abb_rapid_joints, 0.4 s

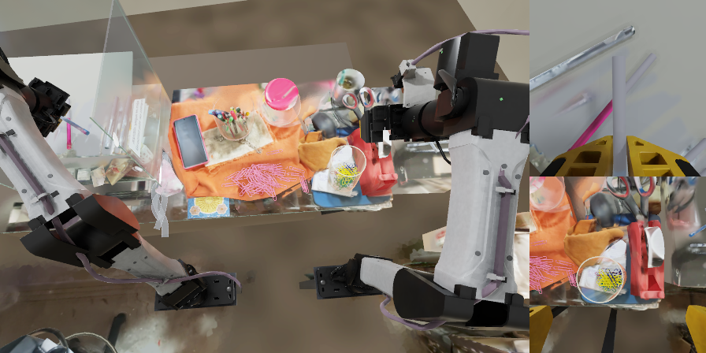R joints -13 78 98 -83 -6 -12, 280 -254 315, 46 1 -89, 2 -100 0, 94. L joints 34 110 129 -81 3 -24, 365 445 307, 42 23 -88, 79 -57 23, 7. Camera -9 23 798, 38 -2 -93, -7 -100 -1
T_ROB_R: MoveAbsJ [-12.6,78.1,97.7,-83.1,-5.8,-11.6], vmax, fine, tool0;
T_ROB_R: g_MoveTo 94.0;
T_ROB_L: MoveAbsJ [34.0,109.8,128.9,-81.0,3.1,-23.9], vmax, fine, tool0;
T_ROB_L: g_MoveTo 6.9;

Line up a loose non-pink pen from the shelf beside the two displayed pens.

T_ROB_L: MoveAbsJ [35.0,106.9,130.4,-85.9,8.9,-1.1], vmax, fine, tool0;
T_ROB_L: g_MoveTo 0.0;
